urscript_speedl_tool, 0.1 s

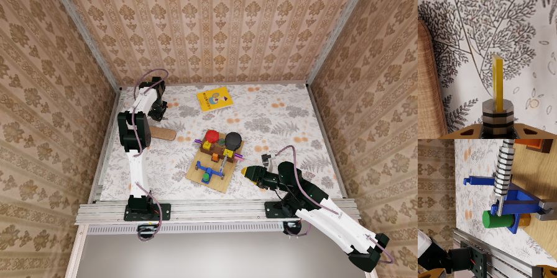R 129 804 288, -84 38 39, 42 91 3, 47. L -287 895 640, -14 99 9, 27 -5 96, 14. Camera 958, -2 87 49, 100 3 0

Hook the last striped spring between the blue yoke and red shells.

speedl(in_tool([0.000, 0.000, 0.000, 0.00, 0.00, 0.00]), a=5) # right
rq_move(124) # right
speedl(in_tool([-0.043, -0.049, -0.044, -0.05, -0.32, 0.60]), a=5) # left
rq_move(255) # left
